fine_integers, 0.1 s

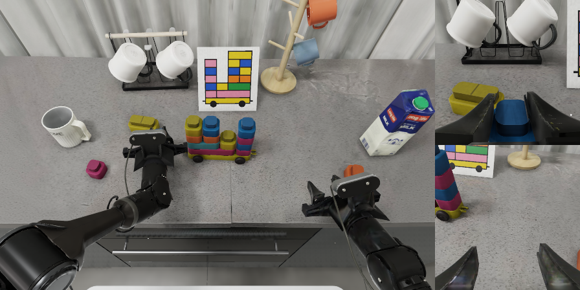R 263 -244 135, 88 16 -45, 20 -98 3, 59. L 435 158 90, 97 12 -20, 12 -99 0, 25. Camera -3 5 697, 55 -1 -84, 0 -100 1
26298,-24380,13511,-25904,-2787,-16048,5943,43533,15844,8996,-23732,-1432,-19305,2480

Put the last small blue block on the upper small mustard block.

26295,-24385,13491,-25905,-2785,-16044,6042,43648,15739,11174,-23514,-1571,-19701,0
